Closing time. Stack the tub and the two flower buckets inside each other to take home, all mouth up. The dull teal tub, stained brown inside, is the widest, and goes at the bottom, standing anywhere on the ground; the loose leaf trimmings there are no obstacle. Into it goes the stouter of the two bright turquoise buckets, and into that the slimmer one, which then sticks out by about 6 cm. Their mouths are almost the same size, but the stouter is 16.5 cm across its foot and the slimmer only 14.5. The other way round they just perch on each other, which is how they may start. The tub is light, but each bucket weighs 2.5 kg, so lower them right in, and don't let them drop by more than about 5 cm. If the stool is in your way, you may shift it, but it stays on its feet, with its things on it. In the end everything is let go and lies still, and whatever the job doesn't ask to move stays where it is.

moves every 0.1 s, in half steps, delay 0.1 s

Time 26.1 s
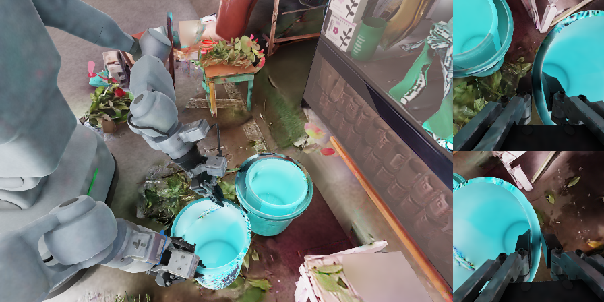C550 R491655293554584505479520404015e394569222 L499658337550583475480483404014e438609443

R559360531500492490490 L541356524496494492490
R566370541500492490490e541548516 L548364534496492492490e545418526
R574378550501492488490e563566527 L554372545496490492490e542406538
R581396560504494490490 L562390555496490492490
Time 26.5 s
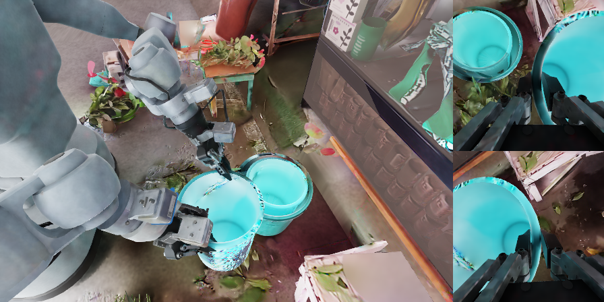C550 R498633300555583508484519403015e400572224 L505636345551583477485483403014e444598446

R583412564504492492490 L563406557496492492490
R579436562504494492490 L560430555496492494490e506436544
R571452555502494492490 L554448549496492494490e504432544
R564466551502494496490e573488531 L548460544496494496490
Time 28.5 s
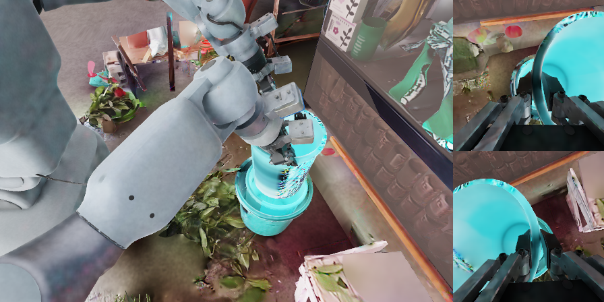C550 R542624346553582520504521402014e451576257 L540626391555582489504484401015e441569470

R525480513502498496490 L522478503496498494490
R523480513 L522478503496498496490e502478502
R523482513 L520478503e502474502
R523480515 L520476505498498494490
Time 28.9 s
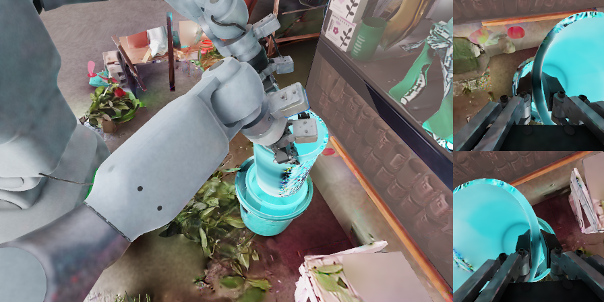C550 R544625348553582520505521402014e452573258 L541627393555583489505484401015e441568471

R520476511502500494490e508478504 L518474499498498494490
R516476505e506476500 L516472495496500494490
R514472503 L514470493496500494490
R514472503 L514470493496500494490
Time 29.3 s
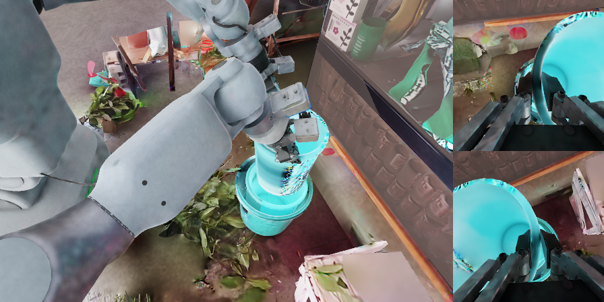C550 R545626349553582521505521402014e453571259 L542628394556582490506485401015e441567471

R514474505 L514472493496500494490
R514474505 L514470493496500494490
R512478505 L510476494
R508484504 L506482494
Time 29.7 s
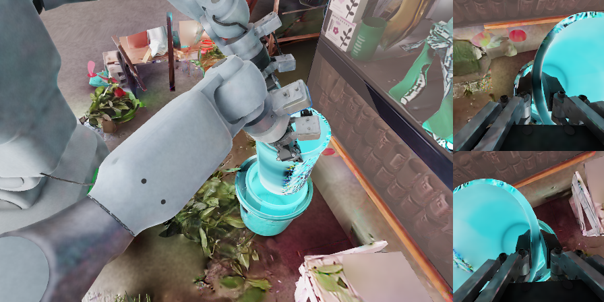C550 R546624349554582521505521402014e453570259 L543626394557582490506484401015e441566471

R506488504 L506486494
R504490502 L504488494
R504492502 L504490494
R504492504 L504490494
R504510498500500504490 L502508490498500504490
R502530494500500508490 L503528486498500508490
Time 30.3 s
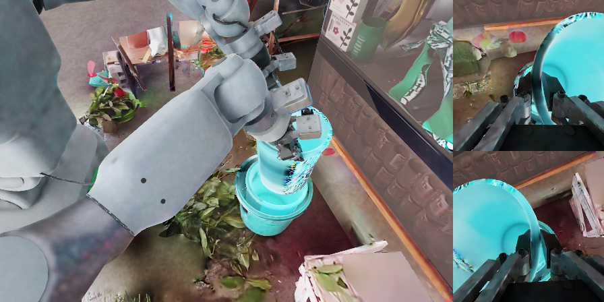C550 R547624349554582521505521402014e454571259 L543626394557582490506484402015e441567471

R502554496500500510490 L501552486497500512490
R498572500499500512490 L498572492497502512490
R494576502499498512490e507506514 L496574494497502512490
R496574504500498508490e506506510 L496572494500500508490
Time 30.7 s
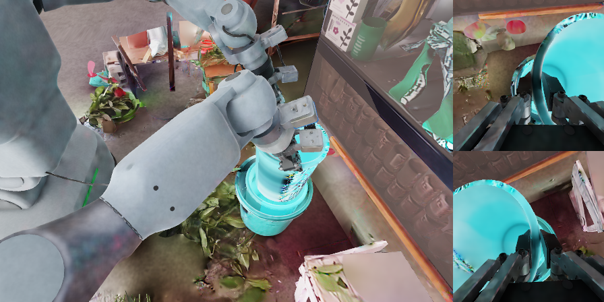C550 R547634348549585521504522402014e454573260 L543636393551585489507483402015e443569468

R500574502 L498572496
R500572504 L498570498
R494576506 L494574498
R496576504 L496574496
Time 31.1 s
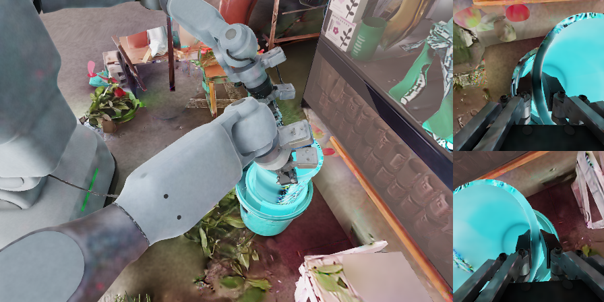C550 R547650348547586521504521402014e454576262 L543652393550586489507483402015e443575466

R496570504 L498568496
R496546504 L496544496
R496536504 L496536496
R500534504e506500508 L500534496
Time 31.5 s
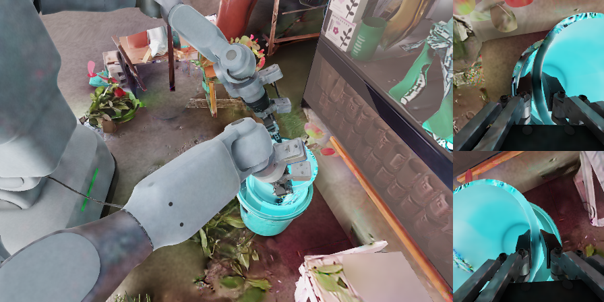C550 R547659348547586521504521402014e454580263 L543661393549586489507483402015e443579465

R498536504e506500508 L498536496
R496530504 L496530496
R500522502 L500520494
R498522502 L498520494e504496498
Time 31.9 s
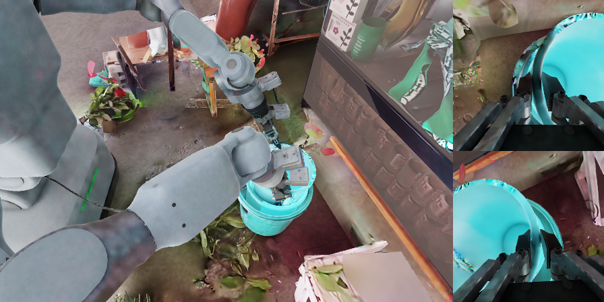C550 R547665348547586521504522402014e454581264 L543666393549586489508483402015e443581464

R498520502 L498518494e504496498
R498520502 L498516494
R498520502 L498516494
R498518502 L498516494
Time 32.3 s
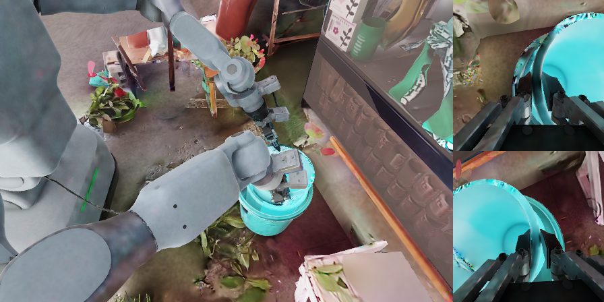C550 R547668348546586521504522402014e454582265 L543670394549586489508483402014e443581463

R500512500 L498508492
R500506500e504492502 L498504492
R500504500e504492502 L500502492
L500500492
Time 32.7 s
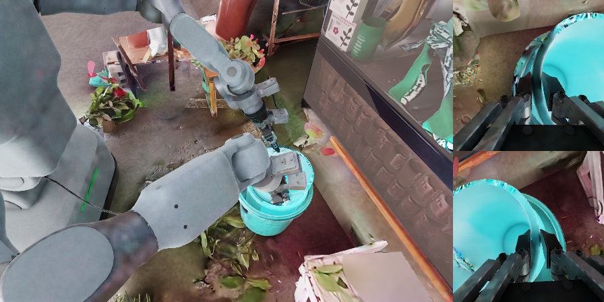C550 R547669349546586521504522403014e454582265 L543671394549586489508483402014e443581463

L500500492
L500500492
L498500492
L498500492
R500502500498500500533 L500500492498502500532
R500502500498500500533 L500500492498502500532
R498506498500502500527 L498502496500500500526
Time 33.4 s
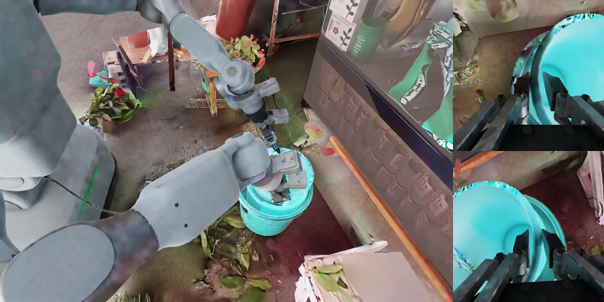C550 R548667351548585522505523403037e455581266 L544669391550586487506481402037e443581463

R491520484496502502510 L492514508502500502509
R491520484 L490518510
R494510492 L493514512
R498504494 L498508508
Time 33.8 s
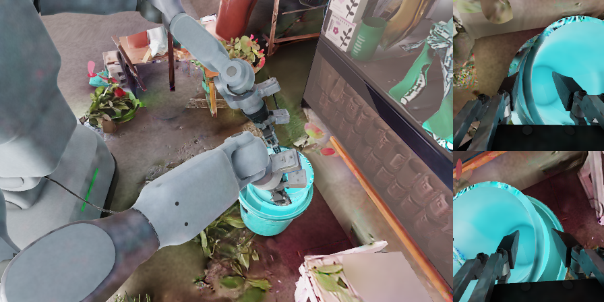C550 R547668350547586521504522402046e455581266 L543670391550586487506481402045e443581463

R498504496 L500504506
R498486494 L498484506
R498466490 L498466510
R505430488 L502430510
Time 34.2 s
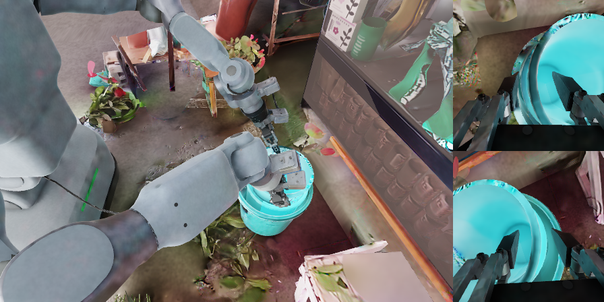C550 R546668348547586520503521402046e454580265 L543669393549586488507482402046e443580464

R507406488 L504408510
R509392486 L505392512
R507390484 L501392512
R506430492 L504432504
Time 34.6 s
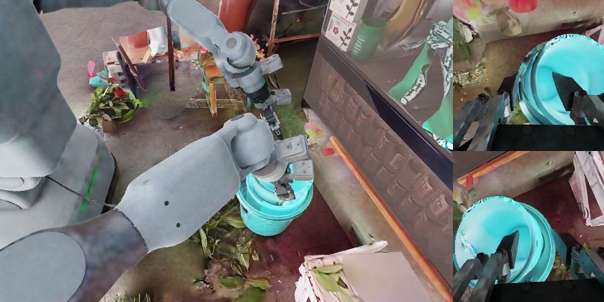C550 R546649344546586520503521402046e454574260 L542650398549587488507482402046e441574468

R506470502 L504472496
R498498504 L496498496
L498500496
hold
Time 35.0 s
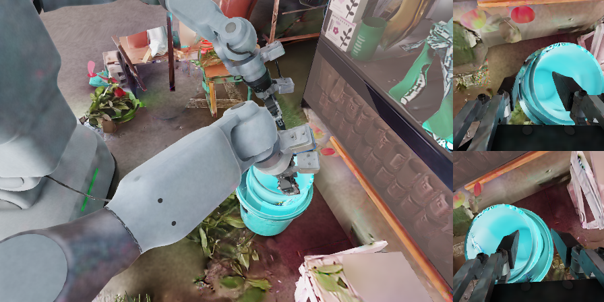C550 R547645344547586520503521402046e453571259 L543647397550586488507482402046e441571470

hold
hold
hold
hold
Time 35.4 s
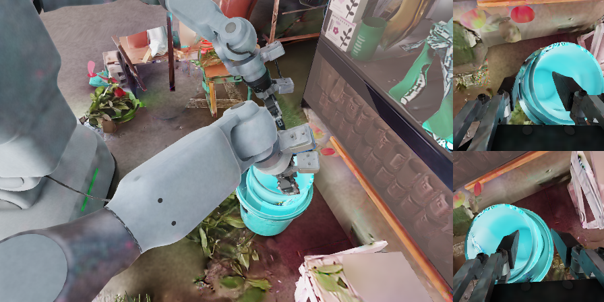C550 R547645344547586520503521402046e453571259 L543647397549586487507482402046e441571470

hold
hold
hold
hold
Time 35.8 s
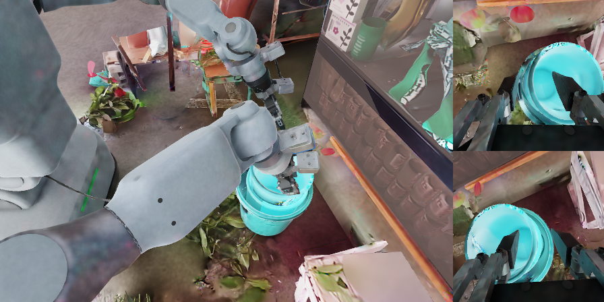C550 R547645344547586520504521402046e453571259 L543647397549586487506482402046e441571470

hold
hold
hold
hold
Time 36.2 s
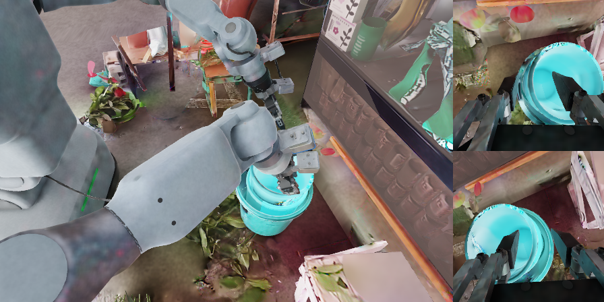C550 R547645344547586520504521402046e453571259 L543647397549586487506482402046e441571470

done
